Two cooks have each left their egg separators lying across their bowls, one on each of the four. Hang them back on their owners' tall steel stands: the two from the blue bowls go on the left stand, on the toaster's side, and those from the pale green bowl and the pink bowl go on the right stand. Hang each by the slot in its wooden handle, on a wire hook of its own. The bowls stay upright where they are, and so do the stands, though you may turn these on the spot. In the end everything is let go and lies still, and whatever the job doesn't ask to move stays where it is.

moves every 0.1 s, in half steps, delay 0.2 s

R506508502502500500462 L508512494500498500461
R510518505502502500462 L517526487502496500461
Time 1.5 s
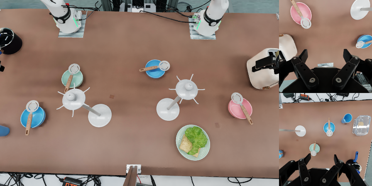C571 R353629320499600505400499509088e364558436 L622626316494598517401493508088e628561423

R521536509504502498463 L529548476504492500462
R533552514506504498479 L542566464504488500480
R541564514506506498493 L549578455504486500495
R536548508504506498500 L538558462504488500500
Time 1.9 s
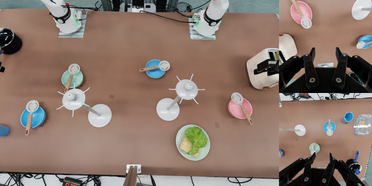C571 R354632321499600507400499508053e364558435 L624629315494598518400493506052e628562422

R539554510504506498500 L536556462504488500500
R543558513504506496500 L537552458502486500500
R551570517506508496500 L541556450502484498500
R547562515506508496500 L537548456502486500500
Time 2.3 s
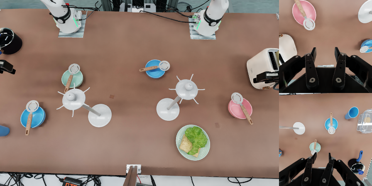C571 R359641323499599511400498509050e365559435 L631642310493597522400493501050e630565415

R551566515506508496500 L539554454502486500500
R555568515506508494500 L541558450502486500500
R559576518506510494500 L545564447502484500500
R551562515504510494500 L537552452502486500500
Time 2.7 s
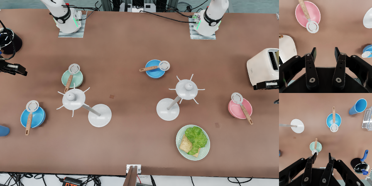C571 R364650326499599515401498510050e365559434 L636649306493597523400494495050e631569409

R551566515506510494500 L537554450502486500500
R553568515506510494500 L539556448504486500500
R559574518508510494500 L543562444504484500500
R551562513506508494500 L535552450502486500500
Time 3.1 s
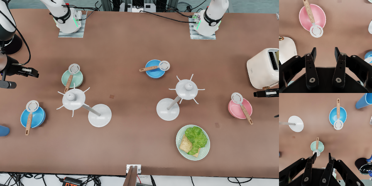C571 R370662329501598519401498513050e366560431 L643660301492596526401495489050e634575401

R551566515506508494500 L537556450504486500500
R551570517506510494500 L537558450504484500500
R555576519508510494500 L541564448504484500500
R547564517506510496500 L533552456504486502500
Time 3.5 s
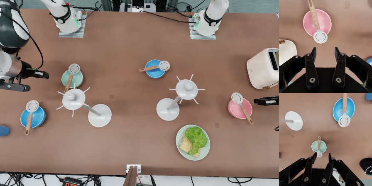C571 R376672331502597523401499514050e367562427 L649670296492596527401497483050e636583394

R545568517506510496500 L530558462504486502500
R545572519506510496500 L528562466506484502500
R545580523508510494500 L530570466506484502500
R539566518506510496500 L522556471506486502500
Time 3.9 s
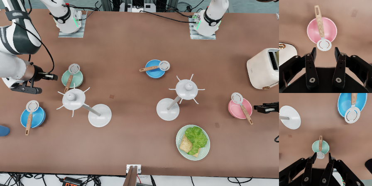C571 R381681334503596527401499516050e368563424 L655679292492596529402498478050e638591388

R533560516506508496500 L515558477504486502500
R529550514504508496500 L509554485504486502500
R527542514502508496500 L505550490504488502500
R525536512502508496500 L505542490502488502500
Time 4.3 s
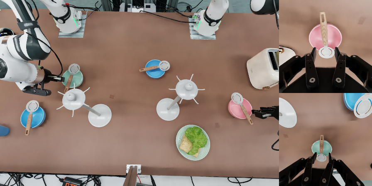C571 R385692337504595531402498518050e369566420 L659690289491595531404500473050e641600383

R523530511502508496500 L505534488502490502500
R521524509502508498500 L503528486500490502500
R520520505500508498500 L501522486498492504500
R520516503500508498500 L499518488498492504500
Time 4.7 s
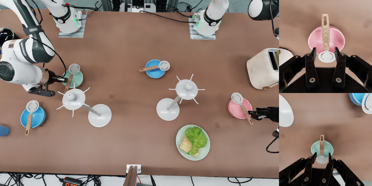C571 R386698339505594533402499519050e369567417 L660697290490594534405501470050e641604381

R518514503500506498500 L499516490498494504500
R518512505500506498500 L499514490496494502500
R518514505500506498500 L498516492496494502500
R518512503498506498500 L498514492496494502500
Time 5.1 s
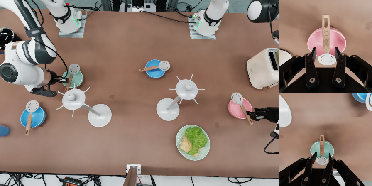C571 R386700340505594534402498519050e369568416 L660700290490593534405501469050e642606380

R516508503498506498500 L496510496498494502500
R516504501498506498500 L496506496498494502500
R516502501500506496500 L496502496498494502500
R516500501500506496500 L496500496498494502500
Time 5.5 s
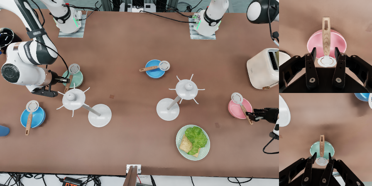C571 R387702340505594533402498519050e369568415 L660702290490594534405501468050e642607380

R516500501500506498500 L496500496498496504500
R512500501 L498500496
R508500500
R506500500
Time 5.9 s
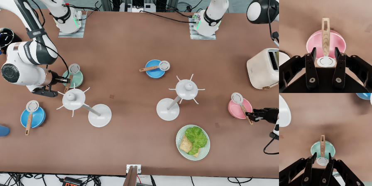C571 R388701340506594534402499521050e370568415 L659702289488594533406500466050e642607380

hold
hold
hold
hold
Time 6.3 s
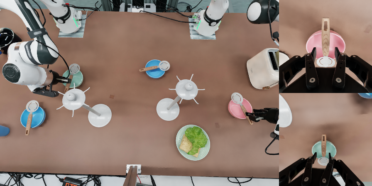C571 R389702340507594533402499522050e370568415 L660702289488594533406500466050e642607380

R498508502 L498508502
R500516506 L498516504
R501532510498502500500 L496532508
R503540512 L495540512
R503544514 L493542514
R503532510 L493530512
R504524508 L491524512
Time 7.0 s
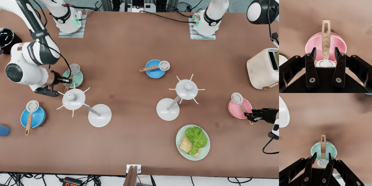C571 R389706342507594532403499523050e370569415 L660707290488594532406500465050e642608380

R504518506 L491518510
R506518504 L491516510
R506518506 L489516509
R506518506 L489514509
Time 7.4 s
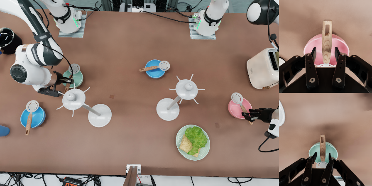C571 R389710343507594532403499523050e370570413 L660711291487594533406500465050e642608380

R504518506 L489512509
R504516504 L489512509
R504512502 L490506507
R504506502 L490502507
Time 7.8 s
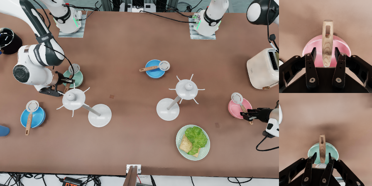C571 R389713344507594532403499523050e370570413 L659714292487594533406500465050e642608380

R504502500 L490498505
L492496504
L492496504
L492496504
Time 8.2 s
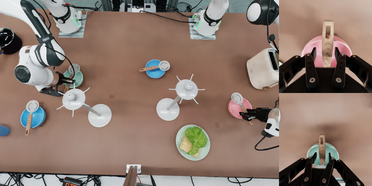C571 R389713344507594532403499523050e370571412 L659714292487594533406500465050e642608380

L492496504
L494494504
L498494506
L502494506
L504494504
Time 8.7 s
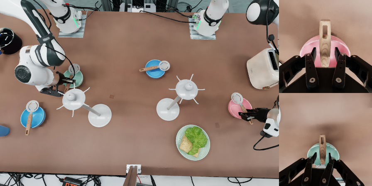C571 R390713344507594532403499523050e370571412 L658715292487594533406499465050e642608380

L504494504
L504496502
L504500502
L504502500
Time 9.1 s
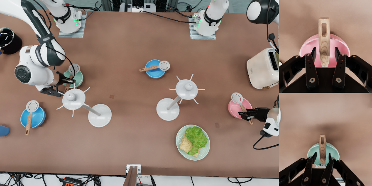C571 R390713344507594532403499523050e370571412 L658714293487594533406499466050e642607380

L504502500
L504502498
L504502498
L504502498
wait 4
R500500500500500498460 L500502498500498498460
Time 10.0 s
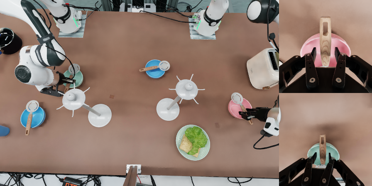C571 R390713344507594532403499523050e370571412 L658714293487594533406499466050e642606380

R500500500500500498460 L500502498500498498460
R498500500500500498460 L500502498500498498460
R498500500500500500467 L500502498500498498468
R498500500500498500476 L500502500500498498476
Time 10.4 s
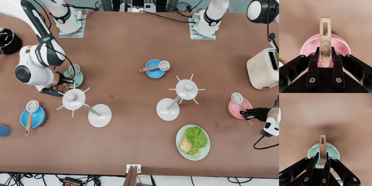C571 R390713344507594532403500523024e370571412 L658714293488594533406499466024e642606380

R498500500500498500476 L500502500500498500476
R498500500500498500476 L500502500500498500476
hold
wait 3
R498494500 L498492500
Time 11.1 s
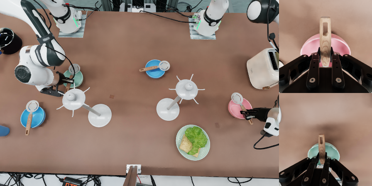C571 R390713344507594532403500523024e370571412 L658714293488594533406499466024e642606380

R498490500 L498482502
R498476498500498498490 L487454509
R498464498498496496490 L479426519
R498462500498496496490 L477424521
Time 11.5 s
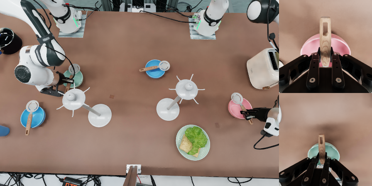C571 R390713344507594532402500522024e370570412 L658713293488594532406500465024e641605381

R500452502496496492490 L464414536
R502448506497494490490 L451410551
R504444508497492488490 L442408563
R501452512497494490490 L449424557
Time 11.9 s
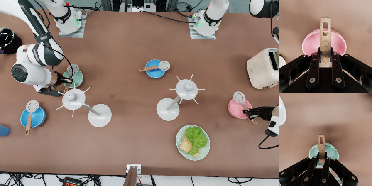C571 R390710342509595531402503520024e370570413 L657706293488594530406499465024e641600383

R503454514497492488490 L446428563
R503454516495490486490 L442432569
R503454518493488484490 L435430574
R501458518495490488490 L444440565
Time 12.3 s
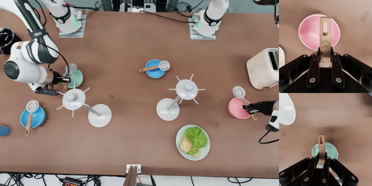C571 R390705341513595528402509515024e369568416 L651696298488594531406499465024e638590388

R501456518495490488490 L440438567
R503456516493490486490 L438440568
R505454514491488483490 L432440572
R503460516493492488490 L440450561
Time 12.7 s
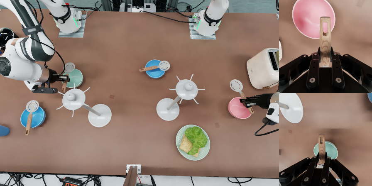C571 R390700340518595525402517507024e367565420 L642688306488594533406500465024e634581395

R503458514493492488490 L438450564
R505458512493490488490 L436450566
R505454510491488485490 L430448572
R505460512493490488490 L438454560
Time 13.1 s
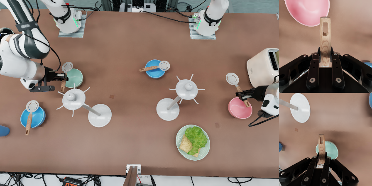C571 R390697339523595522403523502024e367564423 L635683313488594533406500465024e632574402

R503458512493490488490 L434454562
R505458512491490487490 L432454564496502502490
R508456508491488485490 L426452570
R505462510493490488490 L436458560
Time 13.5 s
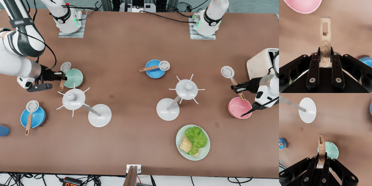C571 R391692338528594519405529494024e366562425 L626677321489594533406501466024e629568410

R506460508491490487490 L432456562494502508490
R506460506491490487490 L430456564489504511490
R508458504489488485490 L424454568487506513490
R508462508491492487490 L434460560489506511490
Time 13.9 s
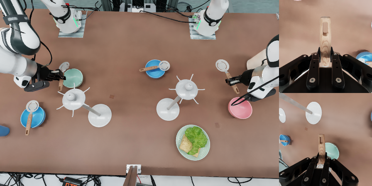C571 R391688336532593515407535486024e366561427 L618673329489594532405500468024e627563419

R508462504491490487490 L430458562487510515490
R508462502491490487490 L424458560483512517490
R508460500489488485490 L418456561481516521490
R508464502491492487490 L431460554483514517490
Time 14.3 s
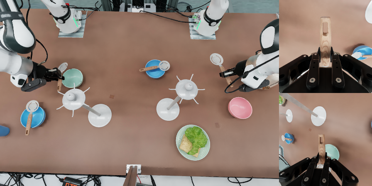C571 R392684334537592512410539479024e365561429 L608669336485595528405494470024e626559429

R508462498491490487490 L429458554481516519490
R508460496489490487490 L423458552479518519490
R510458493489488485490 L413458553477520521490
R510462493491490487490 L427462546479516517490
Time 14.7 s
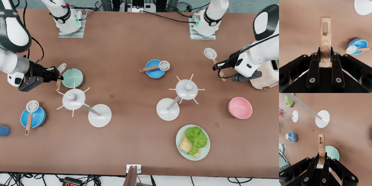C571 R392681333542591509414542471024e365560430 L599665342480596522404485477024e625556439

R511460491491490487490 L423462544479518517490
R511460487489490487490 L420460539477518519490
R511458485487490487490 L408458539475520519490
R509462490489492489490 L422464533479516517490
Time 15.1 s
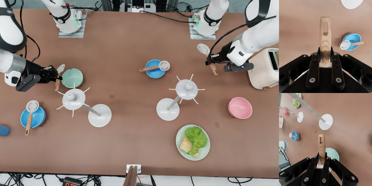C571 R392678331545589506418544465024e365560431 L589662347476596516404478484024e625555448

R509460490489490487490 L418464531479518515490
R511458489487490487490 L414464527477518517490
R511456485485488485490 L405462522475520517490
R509460488489492489490 L419466521479518515490
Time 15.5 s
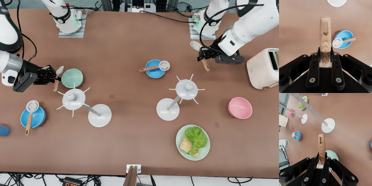C571 R393675327550587502422546456024e364560431 L576658350470595507405471494024e624554456

R509460488489490489490 L417466517477518515490
R511460489487490487490 L413466511477518515490
R513456487485488487490 L403464508473520516490
R511462491489492487490 L417468509479518513490
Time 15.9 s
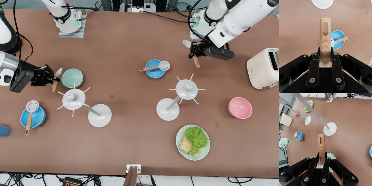C571 R394672325553585499426546450024e364560431 L566656352467594501406467502024e624555459

R509460488489492489490 L416470505477518513490
R509458488487490487490 L412470499477518513490
R511456485485490487490 L402470492473520514490
R509460488487492489490 L416474495479518513490
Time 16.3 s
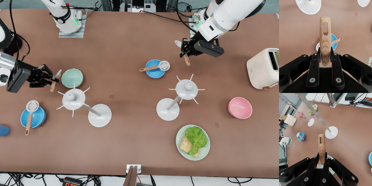C571 R394668322558582495432545442024e364560432 L553653351462592492408463513024e624555460

R509460488487492489490 L413480489479518513490
R511460489487490489490 L409486479479518511490
R511456485485490487490 L398488470475518513490
R509462488487492489490 L407490472481516511490
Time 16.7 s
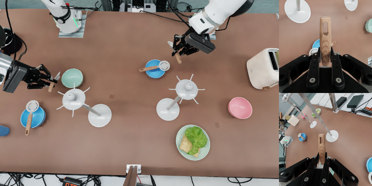C571 R395665319561579492436543436024e363560432 L543651350458590485410461522024e623555460

R509462486487492489490 L400490468481518511490
R511462487485492489490 L396486460479518511490
R513458483483490489490 L387484451475520511490
R511462487487492489490 L400486458481518509490
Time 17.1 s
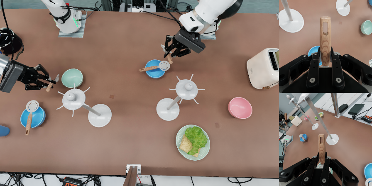C571 R396661316565575488441540430024e363560432 L532651346454586477413462532024e620555455

R513462487487492489490 L398488456481518509490
R513464485485492489490 L397488450479518509490
R515462481483490489490 L389486445475518509490
R513468485487492489490 L403490454480516507490
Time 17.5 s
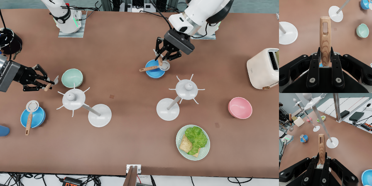C571 R397658314568572485445535424024e363560432 L520650341450582471416464541024e617556448

R517468483485492489490 L399492452478516507490
R519470481485492489490 L399492448476518505490
R521470477483492489490 L391490443472518504490
R519474481486492491490 L405490450478516503490
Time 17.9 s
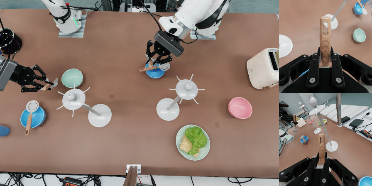C571 R398655311571569482449531420024e363560432 L510650336447577465419466548024e613557441

R521476479485492491490 L401492448476516503490
R525478477483492491490 L399492446476514503490
R528478474481492489490 L393490440472514504490
R524484475485494491490 L407492448478510505490
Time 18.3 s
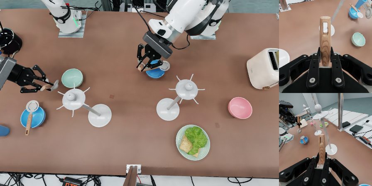C571 R400651309574564479454524415024e363560432 L498649330444572459423473559024e607561432

R524486473485496491490 L405494446478510503490
R526488471483496491490 L403494442476508503490
R530488468481494491490 L396490438472510502490
R526490471484496493490 L407490446478508503490
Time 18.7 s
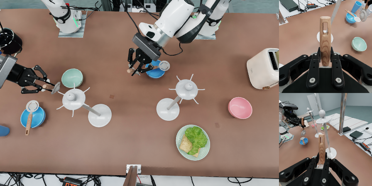C571 R403650307576560476458519411024e363560431 L488649325441567454426479564024e601565425

R526492471484496493490 L405492444476508501490
R530492470482496493490 L403492438474508500490
R532490470482496493490 L402490436472508500490
R528492474486498495490 L411490443476506501490
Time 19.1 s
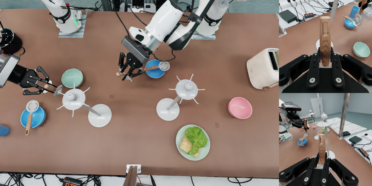C571 R407648305579555473461511409024e363560430 L477649318439560449429487569024e591572421

R525494475488498495490 L419492447478506501490
R523494477490500495490 L429492452480506501490
R523494477492500496490 L436490456482504501490
R521496479492500496490 L444490461484504499490
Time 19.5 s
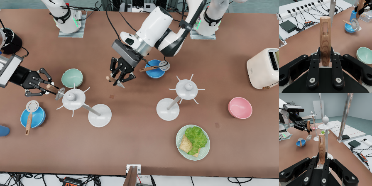C571 R410648303581552471463505407024e363561429 L467649312438555444431494572024e584578418

R519496481494500498490 L450490467486504499490
R519498481 L454488473488504499490
R517498483 L461488480490504499490
R517496483498500498490 L465490480490504499490
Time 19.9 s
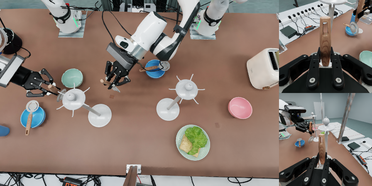C571 R411648302581550470464503407024e364561428 L463649309438553442431497572024e580583417

R517496483 L465490480490504499490
R519496481496500496490 L465492478490504499490
R519498481 L467492480490504497490
R517498483 L471492484492504498490
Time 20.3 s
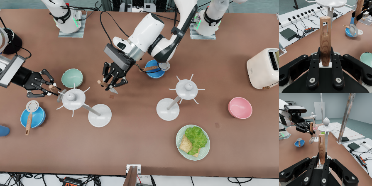C571 R412647302581550470464502407024e364561428 L460649307437551442431498573024e578585416

R515500485 L475492488494502498490
R513498487 L479492491494502498490
R513498487 L480492493494502498490
R513496487 L480492493
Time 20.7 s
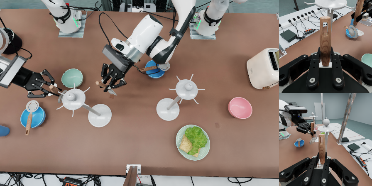C571 R413647301582549470464501407024e364561427 L459649305437550441431499573024e576587415

R511498489 L482494495
R507500490 L486498495
R502502494 L494502496
L500502496
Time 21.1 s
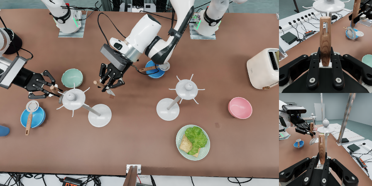C571 R415647300582548469464501407024e364562427 L457647305437549440432502573024e575588415

R496500500 L502502498
R496498502
R498496504
R500496504
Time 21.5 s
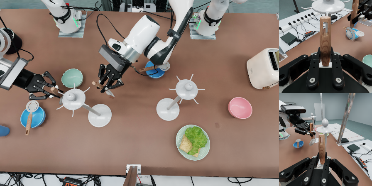C571 R414647299582548469464501407024e364562426 L456648304437549440432502573024e574589415

R502496504
R502496504
R500496504
R500498504
R500498504
R502498502 L498498500
R506498500502500498490 L494498498
R508498500 L492496496
R510498501504500498490 L488494493
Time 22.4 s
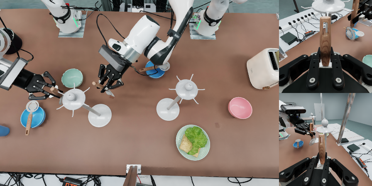C571 R415647299582548469464501407024e364562426 L456648304437550440432502573024e574589415

R510498499 L486494491
R510498499 L486496491
R508500496506500498490 L487498489
R508502496 L487500489
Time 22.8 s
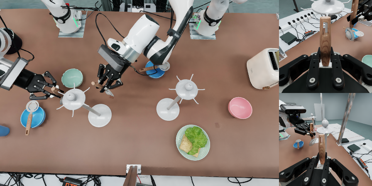C571 R416647299582548469464502407024e364562426 L455647304437550441432501573024e574589415

R506502496 L485502489
R506504496 L485502491500502500490
R504504496 L486502491
R504506496 L486500491
